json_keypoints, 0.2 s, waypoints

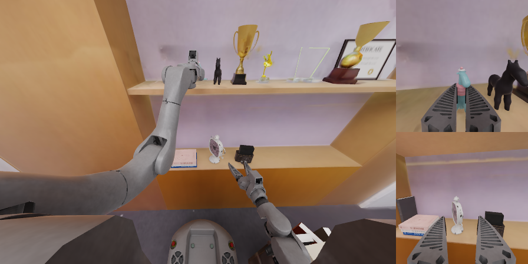R 377 -214 295, 98 15 -13, 15 -99 0, 90. L 694 35 787, 99 -12 -6, -12 -99 0, 23. Base. Camera -106 24 859, 83 2 -55, 2 -100 -1
{"right": {"points": [259.2, -231.6, 310.7, 368.5, -159.1, 295.2, 385.1, -268.3, 294.8]}, "left": {"points": [575.4, 49.0, 793.4, 691.8, 13.2, 786.6, 696.9, 56.0, 786.6]}, "base": [0.0, 0.0, 0.000]}

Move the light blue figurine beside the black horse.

{"right": {"points": [259.3, -231.4, 310.8, 368.6, -158.9, 295.2, 385.2, -268.1, 294.9]}, "left": {"points": [547.2, 39.7, 796.3, 661.5, -1.4, 789.8, 668.6, 36.9, 789.9]}}
